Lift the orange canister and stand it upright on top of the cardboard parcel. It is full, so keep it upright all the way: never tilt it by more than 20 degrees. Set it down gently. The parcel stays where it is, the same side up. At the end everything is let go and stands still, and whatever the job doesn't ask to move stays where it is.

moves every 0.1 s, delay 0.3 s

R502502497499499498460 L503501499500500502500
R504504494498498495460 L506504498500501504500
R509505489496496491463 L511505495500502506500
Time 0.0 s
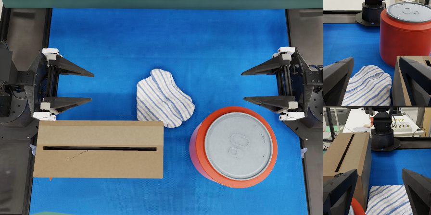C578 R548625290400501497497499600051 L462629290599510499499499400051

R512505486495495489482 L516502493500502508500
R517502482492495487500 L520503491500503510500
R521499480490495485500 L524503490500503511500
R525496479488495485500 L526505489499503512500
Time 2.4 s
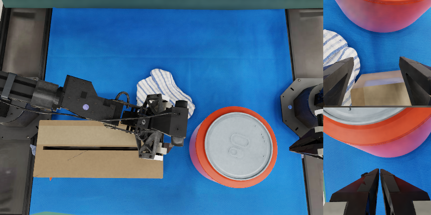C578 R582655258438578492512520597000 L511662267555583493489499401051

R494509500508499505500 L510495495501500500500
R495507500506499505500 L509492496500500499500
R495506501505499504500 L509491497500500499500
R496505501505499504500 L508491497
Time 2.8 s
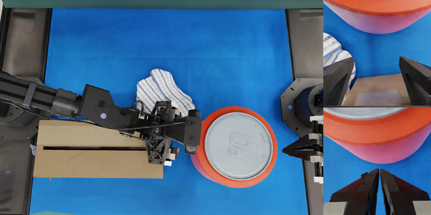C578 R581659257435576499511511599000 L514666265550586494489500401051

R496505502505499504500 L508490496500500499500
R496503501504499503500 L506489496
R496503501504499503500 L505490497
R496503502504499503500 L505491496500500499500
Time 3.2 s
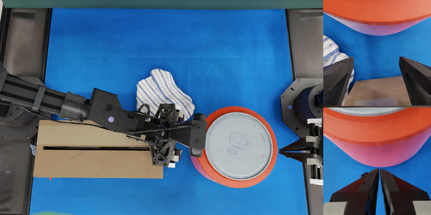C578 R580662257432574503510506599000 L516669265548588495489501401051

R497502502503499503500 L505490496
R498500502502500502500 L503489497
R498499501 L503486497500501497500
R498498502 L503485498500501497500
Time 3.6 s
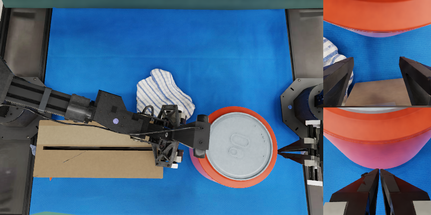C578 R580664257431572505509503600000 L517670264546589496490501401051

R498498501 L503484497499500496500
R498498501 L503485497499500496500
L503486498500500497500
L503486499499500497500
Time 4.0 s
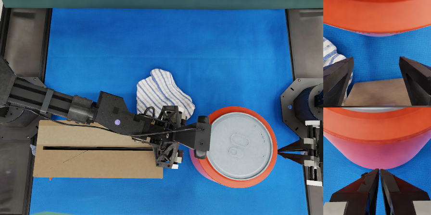C578 R579664257431572505509502600000 L517671264546589496489501401051

L502488500
L501493501
L501497502
L501499502
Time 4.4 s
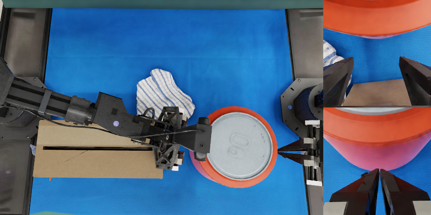C578 R579663257430571505509501600000 L517668263547588496489501401051

L500500502
L500500502
L501500502
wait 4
R495501501 L507501500
R490502501 L514501499
R488501502 L514504499
R489501503 L511509500
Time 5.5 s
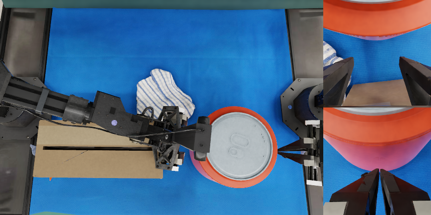C578 R579663257430571505509502600000 L518666263549587495489500401051

R491500502501499501500 L509507500
R492498501 L507505501500500500500
R491493502501500503500 L509495502500499497500
R488489504501501505500 L513485504500499493500
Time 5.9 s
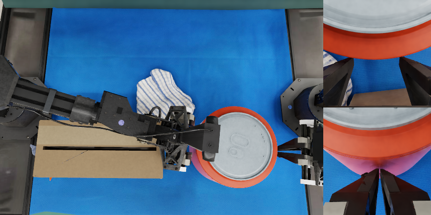C578 R575663257429571505510503599000 L523665263550587495489500401051

R485485505501501507500 L515474504499499490500
R482481506501502508500 L518463504498499488500
R484477506501502507500 L517460505499499489500
R485473507501503507500 L515458505499499490500
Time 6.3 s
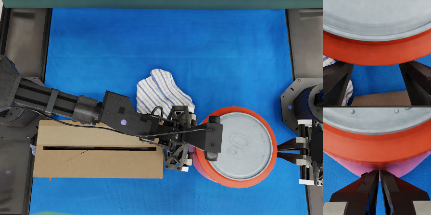C578 R575663257429571505509502600000 L523665263550586495489500401051

R485464506500504506500 L515449505499499490500
R485456506500504506500 L515444504499499490500
R484445506500504506500 L514435504499499490500
R483436506499504507500 L512429504499499491500
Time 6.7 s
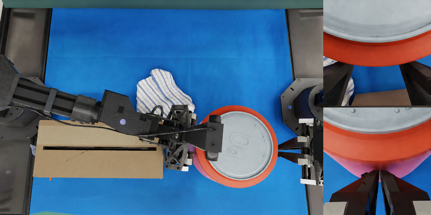C578 R574661258429570505508501600000 L523663263549587495489501401051

R480428506498504508500 L509424503498498491500
R479424506498505507500 L507422502499498491500
R472423507499505507500 L502423502499498492500
R467424507500505507500 L497426502499497493500
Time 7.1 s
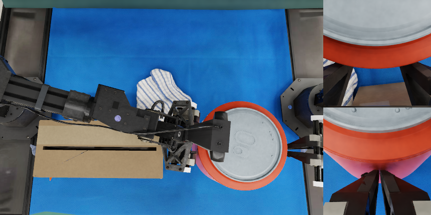C578 R574647257429570505508501600000 L523650263548587496489501401051

R456430508500505508500 L487431502500496492500
R448435509500505508500 L479437501500495492500
R443448511500505508500 L475452503500495493500
R443458512499504508500 L474465505500495493500
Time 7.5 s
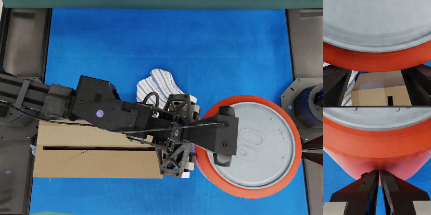C578 R570626256429571504506501600000 L519632261547588496489501401051

R444466513500504507500 L477477507501495494500
R443471515500504507500 L476484508502495495500
R441474515500504507500 L476490508502495495500
R442475516500503508500 L477491509502495495500
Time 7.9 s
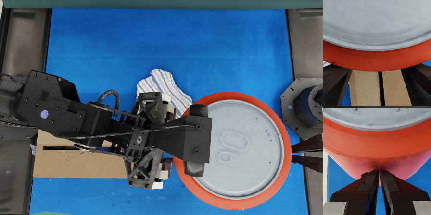C578 R557614254429570503504501600000 L506619258547588497491501400051

R441477518500503508500 L477494509503494495500
R441478519500503508500 L476495510503494495500
R442478520499503508500 L478497511503494495500
R442477520499503508500 L478498512504494495500
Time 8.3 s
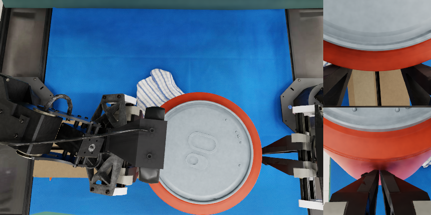C578 R543611253429571502503500600000 L492616257547588498493501400051

R442477522499503508500 L478500512504494495500
R443477522499502509500 L479501512505494495500
R443476523498502509500 L479501513505494495500
R443476523498502509500 L479502513505493495500
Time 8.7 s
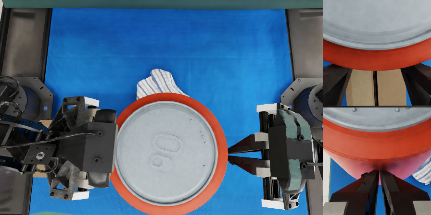C578 R529610253429571501501500600000 L477615256547588499496502400051

R445475524498502510500 L481502513505493495500
R445474524498502511500 L481503513506493495500
R445474525498502511500 L480503513506493494500
R453473524498502510500 L488502512506494494500
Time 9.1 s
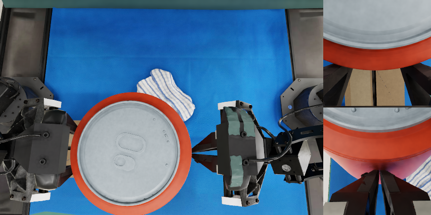C578 R512610254430571499498500600000 L461615255548588501498502400051

R455473525498502511500 L490504513507493494500
R454473526498502511500 L488506513507493494500
R456475525498501511500 L490509513507493494500
R461477524498501511500 L494511513507494494500
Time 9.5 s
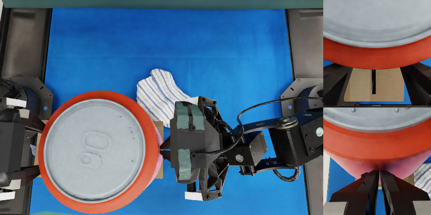C578 R501611255429571498497501600000 L449615256549587502500502400051

R471484523499502511500 L504514511507494494500
R480492521499502510500 L510515510507495493500
R485490518499502510500 L516515509507495493500
R489491517499502509500 L519514509506495493500
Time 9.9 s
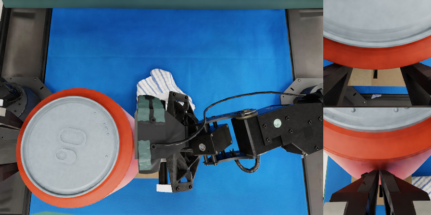C578 R490614258429570497496501600000 L438618257549587503502502400052

R490488517499502509500 L520511508506496493500
R490485517499502509500 L521509507506496493500
R490483517499502509500 L521508507506495493500
R490482517499502510500 L521507507505495493500
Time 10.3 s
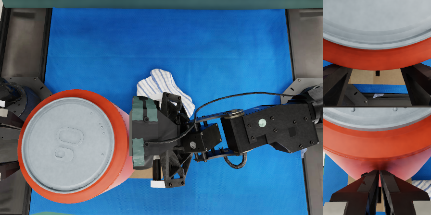C578 R489619258429570497496500600000 L437624258549587504502504400052

R490481517499502510500 L520507507506496493500
R490480517498502510500 L521505508505496493500
R490480517499502510500 L520506508506496493500
R490482516499502509500 L520508508506495494500
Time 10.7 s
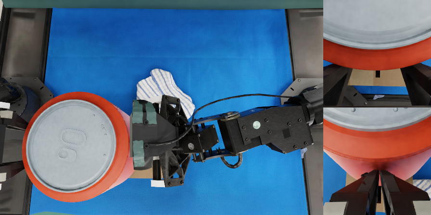C578 R489622258429570496495500600000 L437627258549587504501504400052

R489489514499502507500 L517510507506496495500
R489496513499502505500 L515512505506496497500
R491503508499501502500 L507512503504497499500
R493509502499501500500 L500511501502498502500
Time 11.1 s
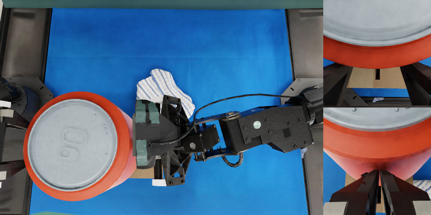C578 R489622259428569496495500600000 L438627258551586502501502400052

R498506500499500500540 L493509500502499503500
R506498498498500500540 L488506500502499503500
R516488499498500500540 L481498499503499503500
R523474499498500502521 L476493497504501502500
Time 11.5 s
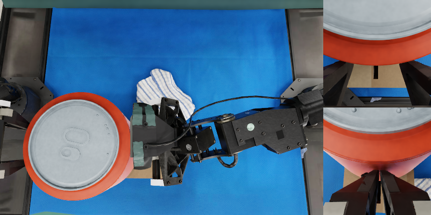C578 R488626258429571497495500600010 L436627258551586500502499400052

R526453499498500504508 L478477496505501501500
R526438496498499505500 L481465496505500501500
R517449496497499505500 L489476496505499501500
R509462496497499505500 L497493496505499501500
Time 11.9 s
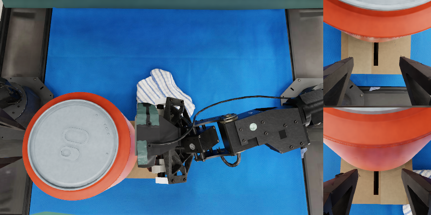C578 R494626260432574498497499600050 L428621259550586499501498400052

R505474496497498505500 L502504495505499501500
R503477496498498505500 L502506494505499501500
R503477496498498505500 L502507494505499501500
R503476496498498506500 L503507495506499501500
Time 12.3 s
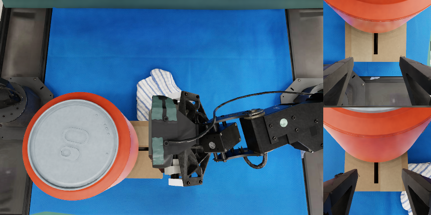C578 R497619260433574499498499600050 L425614259550587498501497400052

R503482497498498504500 L502505496504500500500
R501489498498499503500 L501503497
R500496498 L500502498
R500498499
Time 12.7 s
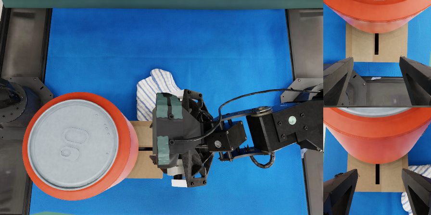C578 R498615259431572497497500600050 L426615258550587501502500400052

hold
hold
hold
hold
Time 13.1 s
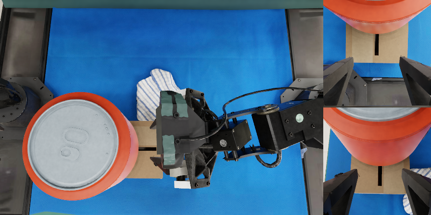C578 R498613259429571496496501600050 L426615258550587502502501400052

hold
hold
hold
hold
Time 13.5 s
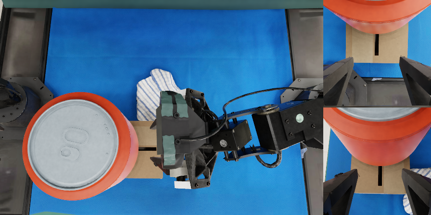C578 R498613259429571496496501600050 L426615258550587502502501400052

hold
hold
hold
hold
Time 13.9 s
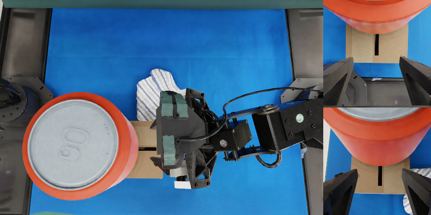C578 R498613259429571496496501600050 L426615258550587502502502400052

hold
hold
hold
hold
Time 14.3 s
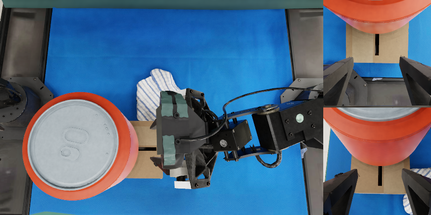C578 R498613259429571496496501600050 L426615258550587502502502400052

done
